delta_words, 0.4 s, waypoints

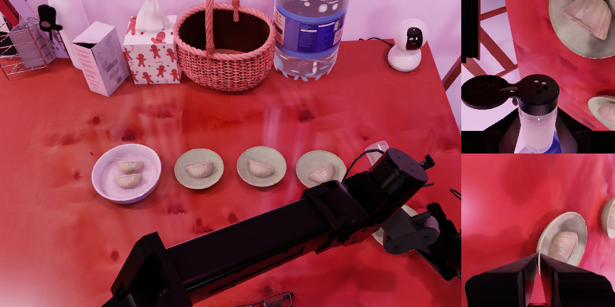R 306 684 310, -36 79 50, -45 -61 65, 5. L 249 590 407, 49 51 71, -71 70 -2, 38. Camera 708, -3 79 61, 100 3 0

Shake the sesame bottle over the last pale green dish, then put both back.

R tipaway 0 close 5 L right 5 up 34 tipaway 1 tipright 2 close 38
